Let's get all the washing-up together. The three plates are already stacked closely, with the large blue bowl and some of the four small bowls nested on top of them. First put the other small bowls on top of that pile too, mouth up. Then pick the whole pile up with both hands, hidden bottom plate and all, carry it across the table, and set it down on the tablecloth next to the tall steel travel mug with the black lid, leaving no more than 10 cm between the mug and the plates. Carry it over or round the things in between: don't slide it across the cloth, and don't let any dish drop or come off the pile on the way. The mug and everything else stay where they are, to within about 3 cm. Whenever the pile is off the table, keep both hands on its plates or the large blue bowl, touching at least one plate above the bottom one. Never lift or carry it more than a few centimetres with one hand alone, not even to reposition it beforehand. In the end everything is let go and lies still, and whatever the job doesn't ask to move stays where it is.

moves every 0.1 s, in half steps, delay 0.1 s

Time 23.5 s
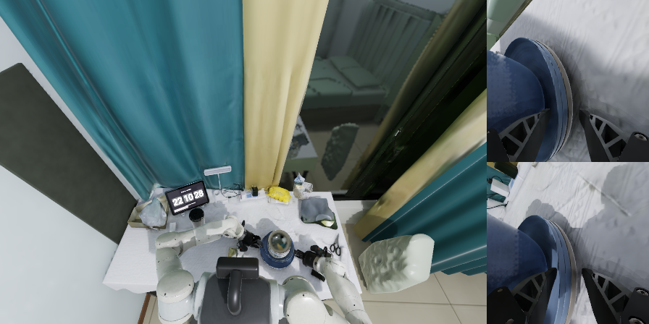C549 R567800337444564553569571488033e599720235 L522800345565574480427567513034e411731323

R494502503 L508506499
R494502501 L506506499
R494502501 L504506498
R494502501 L506506497
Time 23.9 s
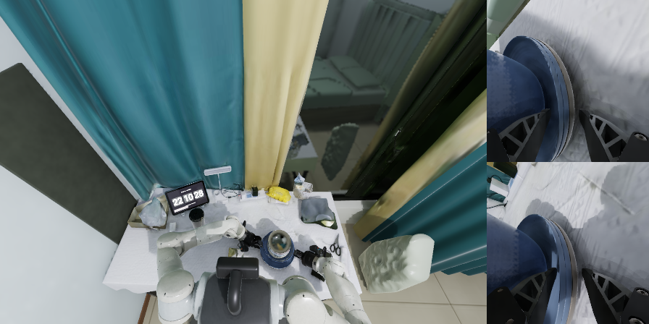C549 R566800337444564553569571488033e599721236 L523800345565574480427567513034e412731323

R496502504 L506506497
R494502503 L506506497
R496500502 L506506499
R498500502500500500466 L504504498500500502465
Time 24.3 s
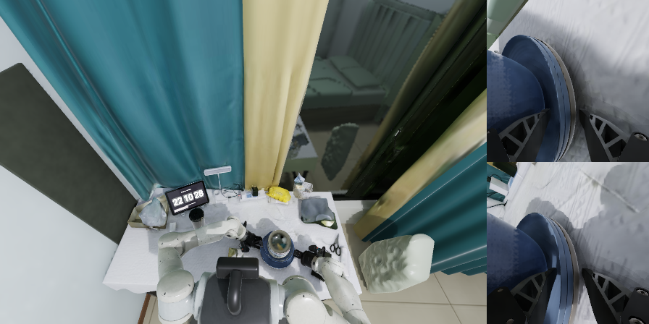C549 R565801338444564553569571488033e599721236 L524801344565574480427567513034e413732323

R498500502500500500466 L502502498500500502465
R496498502500500500480 L502500498498498500480
R496496502500500500480 L504498498498498498483
R496496502502498500480 L504498498500500498483
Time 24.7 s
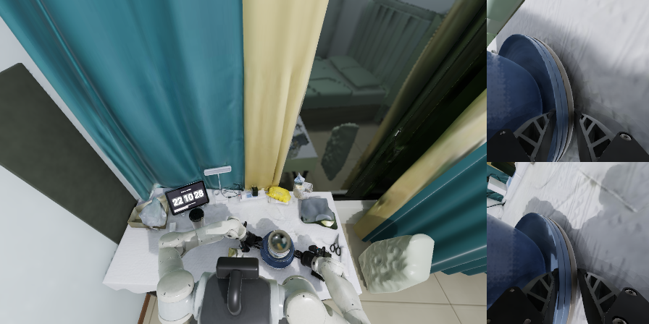C549 R565801338445564553570571487020e599721236 L524802344564575480426566513018e414732323

R496496502 L504498498500500498483
R496498500 L504498498
R496498500 L504498498
R496498500 L504498498
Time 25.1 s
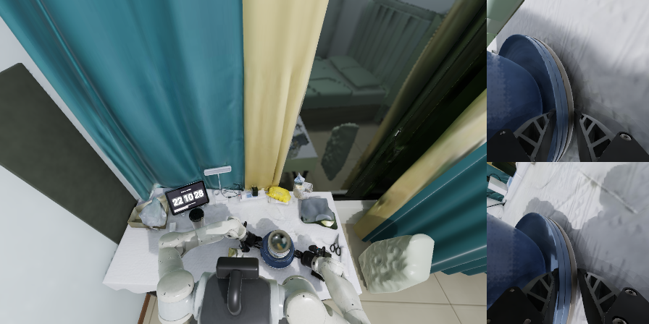C549 R565801338445564553570570488020e599721236 L524802344564574481426567513018e414732323

R496496500 L504498498
R496496500 L504498498
R496498502 L502498498
R496498502 L502498498
R496498500
R496492500 L502494498
R496486500 L502488498
R494472501 L502474498
R495460506 L504460502
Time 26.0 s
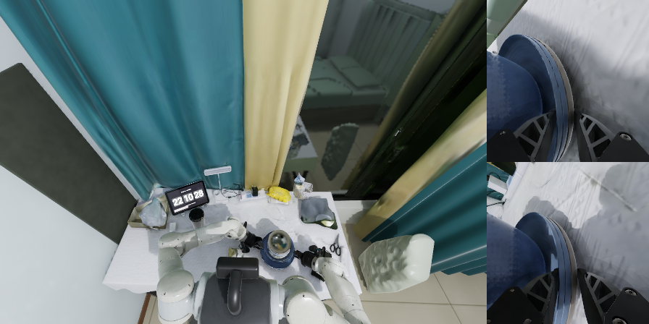C549 R565801337445565553570570488020e599720235 L524801344564574480426566513018e413732323

R487446511 L493446507500498498490
R477440514502498502490 L483438508500496498490
R456440522502492502490e517480512 L465440511502492498490
R443446529504490500490e526480527 L451446511502490498490
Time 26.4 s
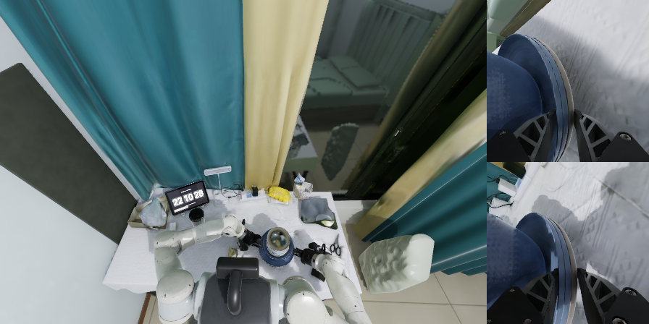C549 R562792338444565552570571488020e599718234 L520792344564574481426566510018e408728323

R435450528504488500490 L441448510502490498490
R433450528502488500490 L441450510502490498490
R435448530502488500490 L443448510502490498490
R435450530504486500490 L443448510502490498490
